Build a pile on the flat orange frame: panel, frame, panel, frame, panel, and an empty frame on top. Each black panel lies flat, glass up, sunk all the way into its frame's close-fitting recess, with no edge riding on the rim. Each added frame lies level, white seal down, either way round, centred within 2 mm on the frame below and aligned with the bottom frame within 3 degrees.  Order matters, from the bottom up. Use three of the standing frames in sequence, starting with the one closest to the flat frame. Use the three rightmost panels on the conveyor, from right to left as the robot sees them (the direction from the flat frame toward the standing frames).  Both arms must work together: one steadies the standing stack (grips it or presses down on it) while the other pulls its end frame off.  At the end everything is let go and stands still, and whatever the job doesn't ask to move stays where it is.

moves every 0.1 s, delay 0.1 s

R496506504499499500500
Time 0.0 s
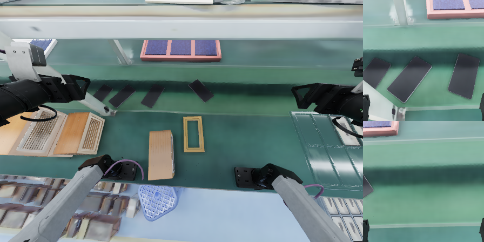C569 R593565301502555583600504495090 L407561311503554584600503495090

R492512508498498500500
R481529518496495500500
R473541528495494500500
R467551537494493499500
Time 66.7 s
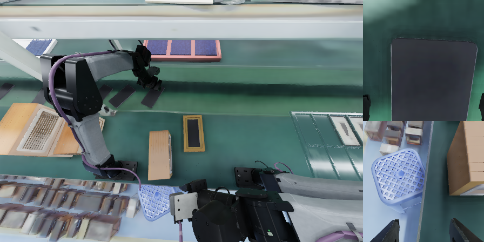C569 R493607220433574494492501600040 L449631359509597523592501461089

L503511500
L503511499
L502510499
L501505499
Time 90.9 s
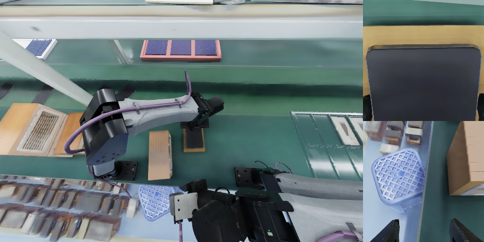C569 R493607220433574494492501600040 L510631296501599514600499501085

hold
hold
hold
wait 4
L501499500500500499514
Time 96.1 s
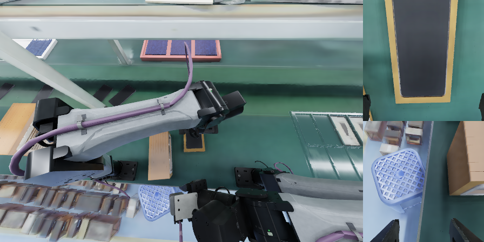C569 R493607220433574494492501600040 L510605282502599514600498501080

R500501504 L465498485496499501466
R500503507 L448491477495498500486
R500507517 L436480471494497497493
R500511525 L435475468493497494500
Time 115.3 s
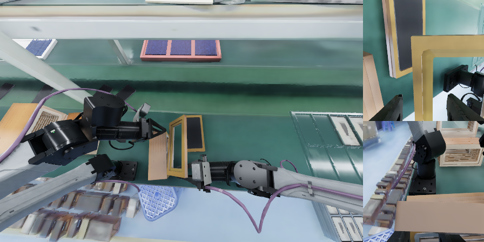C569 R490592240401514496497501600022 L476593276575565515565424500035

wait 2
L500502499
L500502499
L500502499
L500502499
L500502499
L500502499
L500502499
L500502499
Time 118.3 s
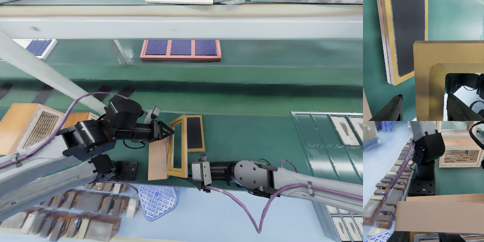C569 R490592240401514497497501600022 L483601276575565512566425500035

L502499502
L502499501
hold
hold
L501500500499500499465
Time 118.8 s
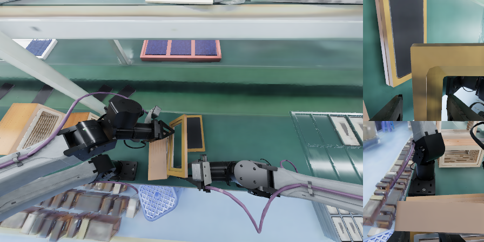C569 R490592240401514497497501600022 L484600276575565512566425500035

L501500500500500499465
L500500500499500500479
L500501501500500500479
L500500501500500500479
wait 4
R500499500500500500519
R500499500500500500519
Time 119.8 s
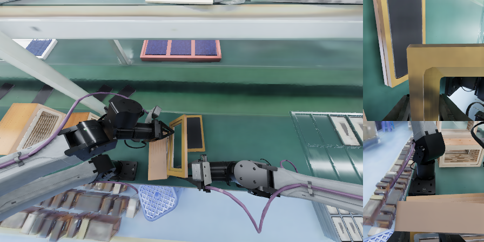C569 R490592240401514497497501600023 L484600276575565512565424500022

R500500500499500500516
L500498499
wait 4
R502503499 L498496499
R505505499 L496494499
R507508500 L493492499
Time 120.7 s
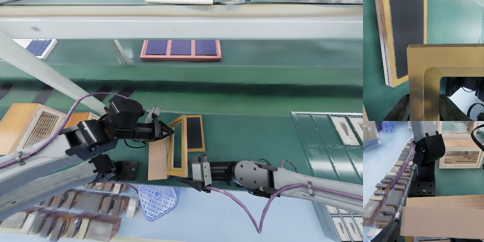C569 R490591240401513497497500600040 L484601276575565512566424501022

R510511500 L491490500
R509513499 L491489500
R508512499499499497500 L494488499
R506511486 L498487506500502501490
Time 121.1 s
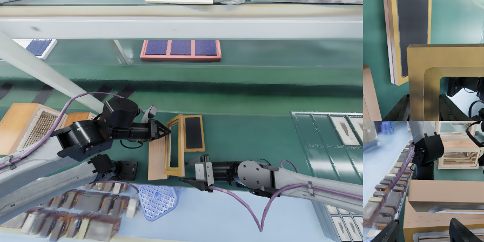C569 R492592240401512497497500600040 L480600277574566513567425502022

R505511474 L500487514500502504490
R502518463499499490500 L505488524501502509490
R500524464500501483500 L508493529501502512490
R498530477501503471500 L514504529501502520490
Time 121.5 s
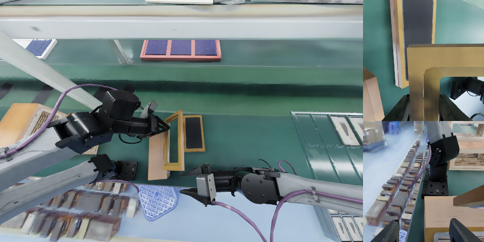C569 R492592230401513492492500600040 L480599281569571512572430502022

R496533487502504462500 L517513529501501526490
R498539493503504456500 L522522526502500531490
R504550492504502451500 L523527522502499534490
R511560490504500451500 L522533518503498536490
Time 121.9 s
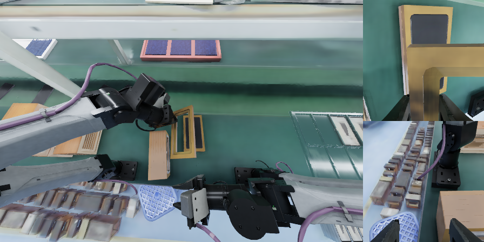C569 R487591223407535493493501600040 L488604290550586510587450500022

R516559491504499455500 L520536516503496536490
R519547495503500465500 L515538512503495536490
R519535497502500473500 L511538510502495536490
R517525499501500482500 L501533508502495527490
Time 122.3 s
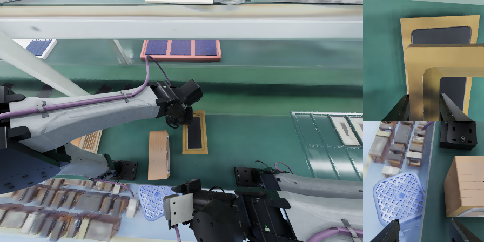C569 R486602220424564493492501600040 L500616295519597512598481498022

R514519499501500487500 L492528507501495518490
R512516499501500490500 L482521504501496511490
R509513499501500492500 L485516505501497507490
R508512499501500493500 L486516504500497506490
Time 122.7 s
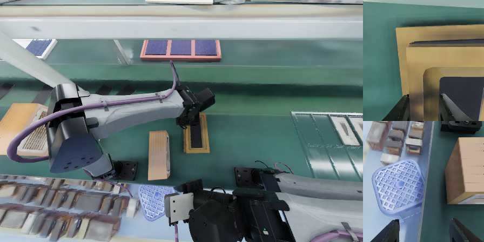C569 R488605220429570494492501600040 L502624296505599513600495499022

R507511499501500493500 L488515504500498506490
R506509499500500494500 L490512503500498505490
R504506500500500496500 L490511501500498505490
R502502500 L490509500500498505490
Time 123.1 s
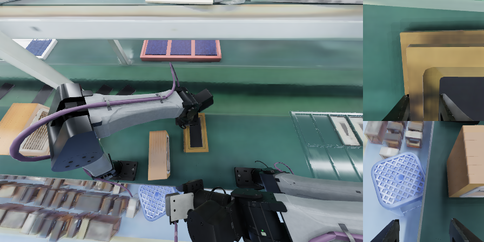C569 R490607220433574494492500600040 L501626297505599514600495500022

L490508501499498505490
L491507501500499505490
L491507501500498505490
L491506500499499505490
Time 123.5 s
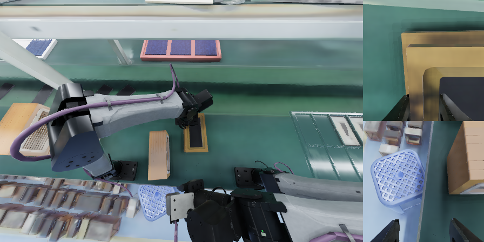C569 R491608220434575495492500600040 L501627297504599514600496500022

L492505499499499504490
L494503499499499503490
L496501499
L498500499
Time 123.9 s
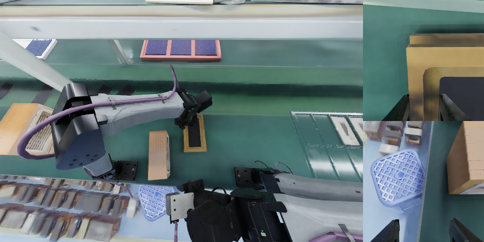C569 R490608220434575495492500600040 L499628297501599514600499501022

hold
hold
hold
hold
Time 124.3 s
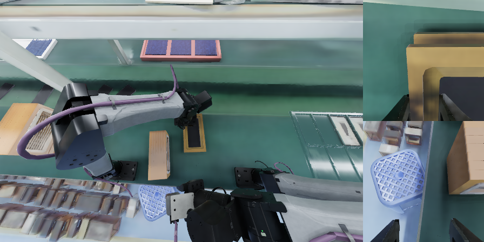C569 R490608220434575495492500600040 L498628297500599514600500501022

hold
L502502502500501500490
L502504503
L503504504
L504502505
L505500505501502498490
L506499505501502498490
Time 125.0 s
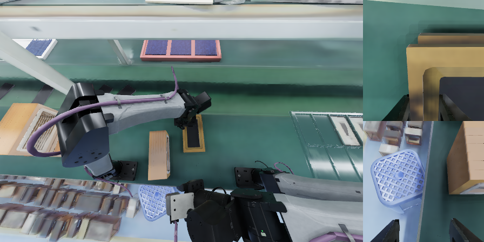C569 R490608220434575495492500600040 L498630297497599512600502502022

L507499504501502497490
L507500504501502497490
L507499504502502497490
L507500503501502497490
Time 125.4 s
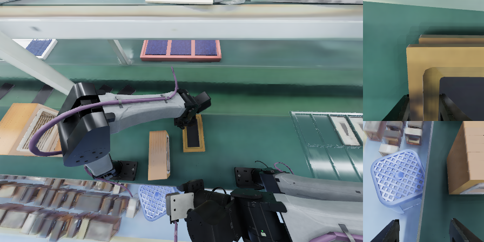C569 R490608220434575495492500600040 L498631298498599512600502502022

L506500503501502498490
L505500502501503498490
L505499502501503498490
L505499502501502498490
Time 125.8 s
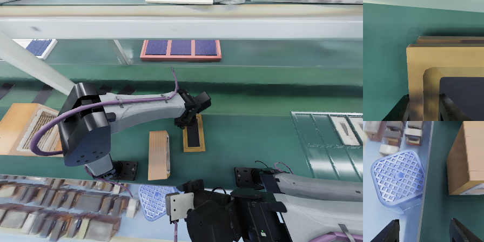C569 R490608220433574495492501600040 L498631298498599513600502502022

L505499502
L503499501
L502499501
L502499500
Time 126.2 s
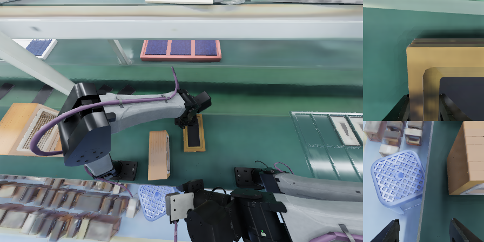C569 R490607220433574495492501600040 L499631298499599513600501500022

hold
hold
L501499500500500500540
L501499500500500500540
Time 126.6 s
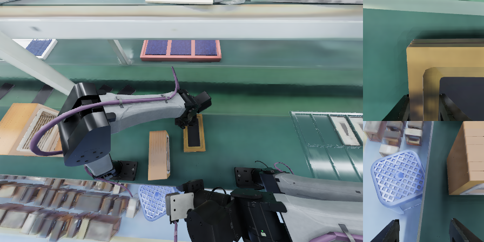C569 R490607220433574495492501600040 L499631298499599514600500500026

L501499500500500500540
L501499500500500500530
L501499500500500500525
L500500499500500500510
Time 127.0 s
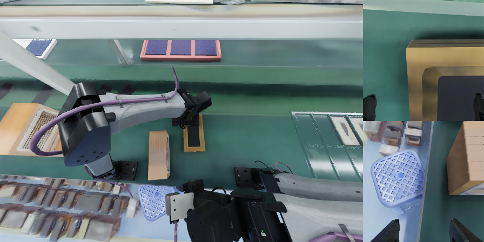C569 R490607220433574495492501600040 L499631299500599514600500500084

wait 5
L499499499
L499497499
L499488500
L499480500
L485470509499503500500
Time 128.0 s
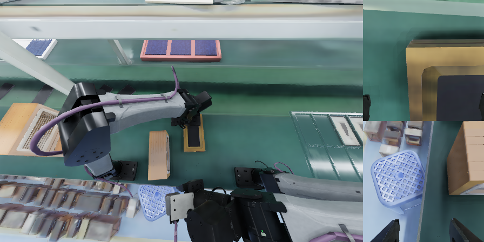C569 R490607220433574495492501600040 L499630299500599514600500500089

L470463518499506499500
L447470531498510498500
L433479540499514498500
L425494540497518499500
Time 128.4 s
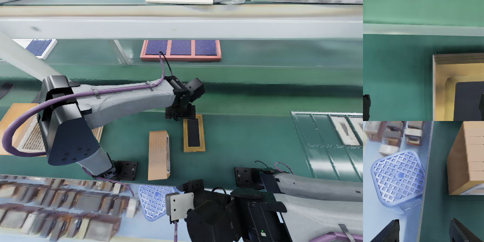C569 R490607220433574495492501600040 L490622306501599513600499498089

L429502540497521499500
L435502540500524497500
L437499541503525495500
L438497543505526494500
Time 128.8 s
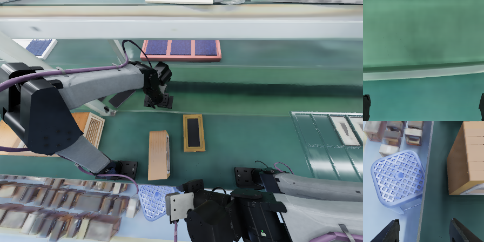C569 R490607220433574495492501600040 L463624321501600508599500487089

L439496545506526494500
L439497546507526494500
L440499548507526495500
L440502551508526496500
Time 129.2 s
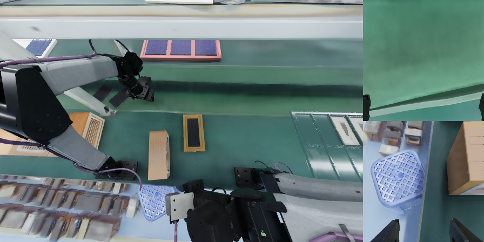C569 R490607220433574495492501600040 L439624335507599510595496470089

L440505550508526497500
L440504548509526498500
L439503547509526498500
L450509536508522498500
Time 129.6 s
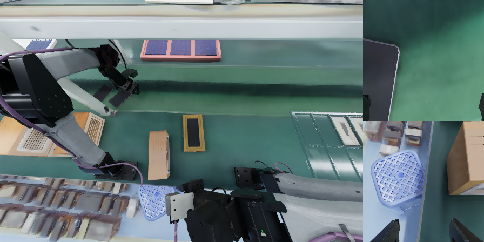C569 R490607220433574495492501600040 L416626351511598516589498454089

L461516525505518498500
L479521510502514497500
L492521506502510497500
L499514504503507497500
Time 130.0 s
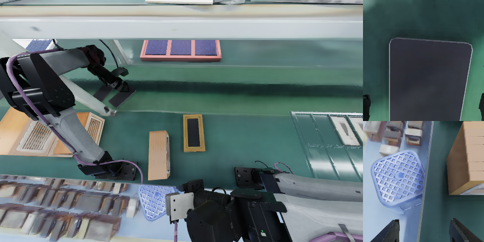C569 R490607220433574495492501600040 L400631358513598517582499443089

L501509505503505497500
L503508504502503497500
L502507502501502497500
L502507501501502497500
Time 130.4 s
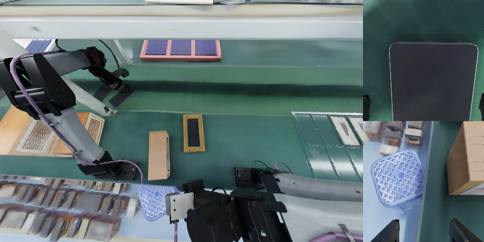C569 R490607220433574495492501600040 L400632359514597519579501439089

L502506501501501497500
L503506501501501497500
L503506500500501497500
L503506499
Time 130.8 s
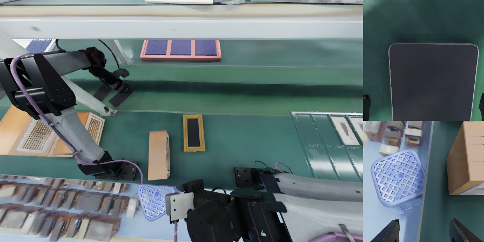C569 R490607220433574495492501600040 L400633359514597519579500439089

L502505498
L501503499
hold
hold
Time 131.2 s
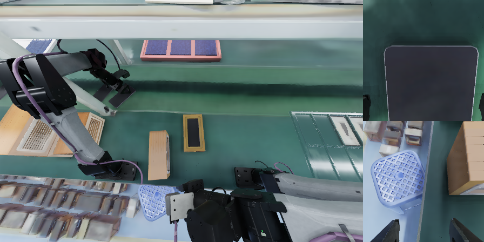C569 R490607220433574495492501600040 L401634359516597519579499438089

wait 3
L502501499
L505503498
L506504498500501500500
L508504498
L505503500
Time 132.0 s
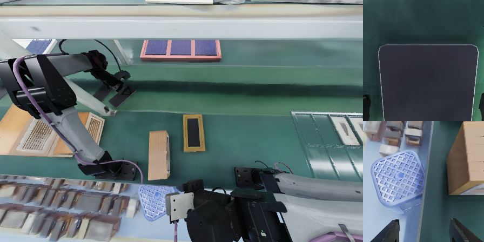C569 R490607220433574495492501600040 L401636358517597518579498438089

L504503500
L503502500
L502503500
L501503499
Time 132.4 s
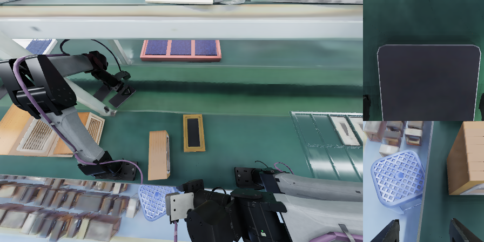C569 R490607220433574495492501600040 L401636359517597519578499438089

L501503499
L502504499
L503504499
L503504499
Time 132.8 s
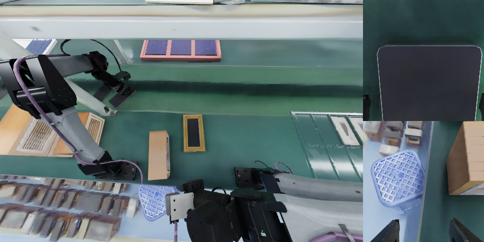C569 R490607220433574495492501600040 L401637359516597519578499438089

L503505498
L503505498
L503506499
L503505499
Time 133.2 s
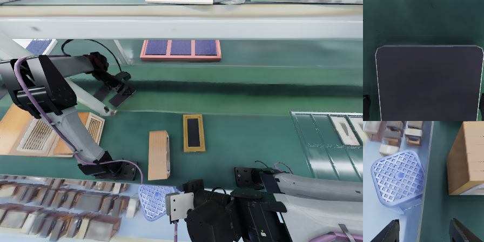C569 R490607220433574495492501600040 L401638358516597519578499438089

L503505499
L503504499
L503504498
L503504498
L503504498
L502504498
L501504498
L501504498
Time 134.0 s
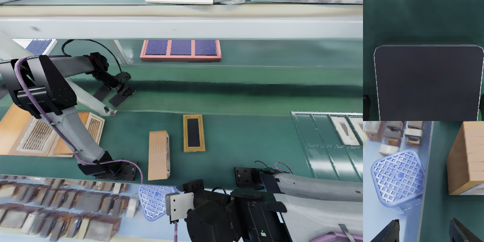C569 R490607220433574495492501600040 L401638358517597519578499438089

L501504498
L501502498
L501500498
L501497498
L501494498
L501489499
L501484499
L501481500
L501478499
L501479501
L500480504
L499481506503501501500
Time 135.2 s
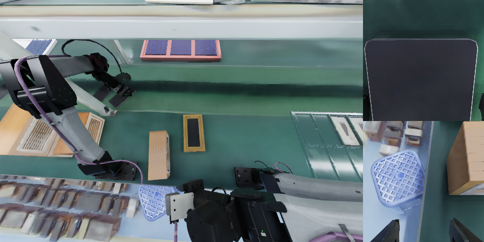C569 R490607220433574495492501600040 L401638357518597516578496438089

L499483506503501501500
L500483507504500501500
L500482507504500501500
L499482507503500501500
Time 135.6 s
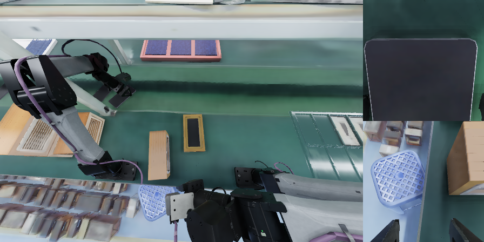C569 R490607220433574495492501600040 L401638357518597516578496438089

L499482507503500501500
L499482507503500501500
L500484506503500501500
L500487504
L500489502
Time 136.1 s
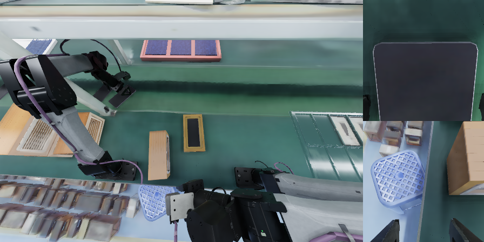C569 R490607220433574495492501600040 L401636358517597517578497438089

L500489502
L499491503
L499495502
hold
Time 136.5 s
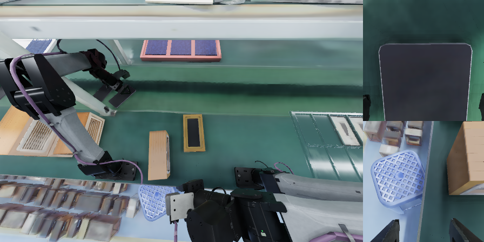C569 R490607220433574495492501600040 L401633358517597519578498437089

L500503499
L500503499
L500503499
L500503499
L499503499
L499503499
L499503499
L499503499
L499503499
L500503499
L500502499
L500502499
L500502499
L502503499
L505504499
L506507499
L507508499
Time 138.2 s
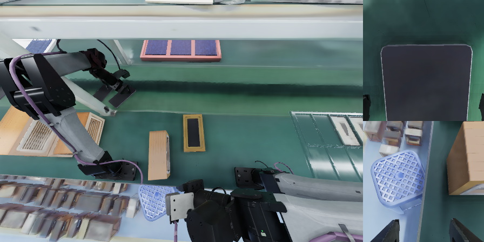C569 R490607220433574495492501600040 L402633358517597519578499437089

L504508500
L500508500
L498507501
L497508500
